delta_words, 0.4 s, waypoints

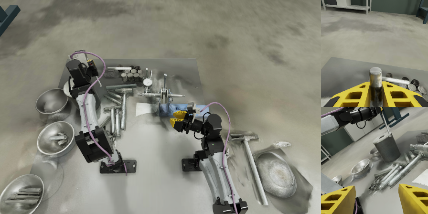R 79 681 356, -92 2 39, 35 45 82, 50. L -359 601 631, -15 19 97, 98 -9 17, 11. Camera 969, 2 85 52, 100 -2 0

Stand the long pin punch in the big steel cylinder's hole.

R right 0 close 1 L left 116 up 27 near 4 tipaway 4 ccw 21 tipleft 7 close 11
